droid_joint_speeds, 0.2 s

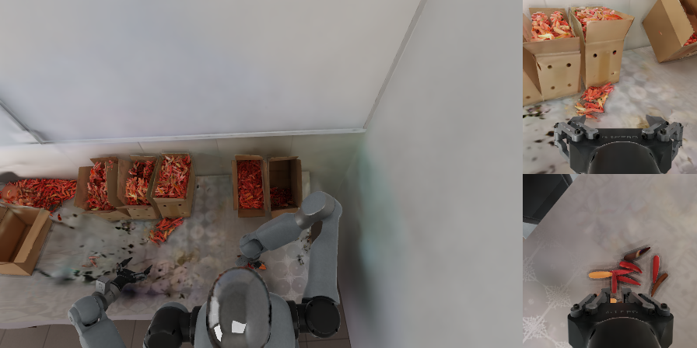R joints -152 -79 77 109 33 -39 -34, 295 -27 39, 0 0 -100, 74 68 0, 18. L joints 110 -68 -91 -113 -14 28 69, 302 467 192, 76 -31 -57, -38 -93 0, 102. Camera -84 -37 1446, 55 -4 -83, -6 -100 1

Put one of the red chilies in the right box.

[-0.06, -0.17, -0.21, -0.14, 0.17, 0.12, 0.26, 0.83, 0.00, 0.00, 0.00, 0.00, 0.00, 0.00, 0.00, 0.00]
